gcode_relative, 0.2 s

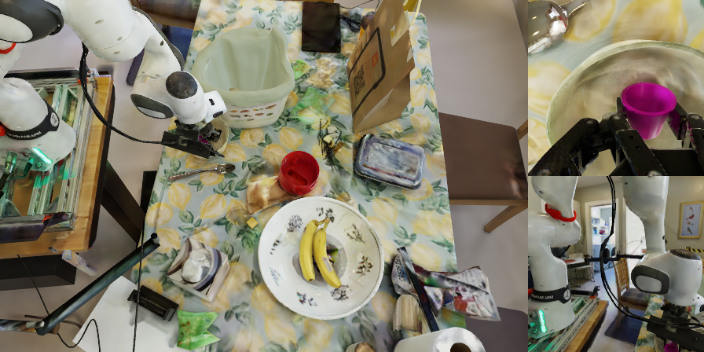R 426 33 39, 2 19 -98, -93 36 5, 42. Camera 558 -634 1072, 4 45 -89, 100 -7 1

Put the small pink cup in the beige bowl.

G91 G1 X-0.1 Y-0.2 Z0.6 A0.1 B0.1 C0.0 S57.2
